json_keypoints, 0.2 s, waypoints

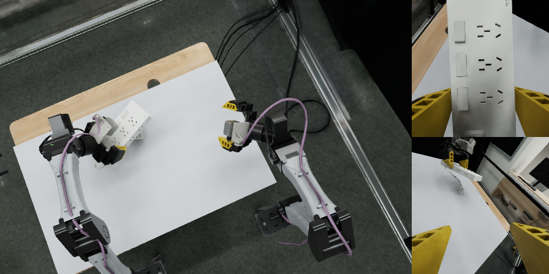R 339 -192 201, 65 66 -39, 75 -48 45, 94. L 450 146 125, 4 -64 -77, -92 -33 23, 86. Camera 125 -34 1295, 18 -8 -98, -42 -91 0
{"right": {"points": [260.9, -270.4, 247.1, 295.6, -164.3, 175.3, 381.6, -219.1, 226.2]}, "left": {"points": [445.6, 222.0, 217.3, 401.6, 128.0, 136.9, 499.1, 163.1, 112.9]}}

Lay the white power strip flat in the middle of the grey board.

{"right": {"points": [261.2, -270.6, 243.7, 295.2, -163.7, 172.3, 381.9, -219.6, 221.5]}, "left": {"points": [419.4, 220.3, 210.4, 378.4, 145.4, 119.8, 442.2, 155.5, 106.6]}}
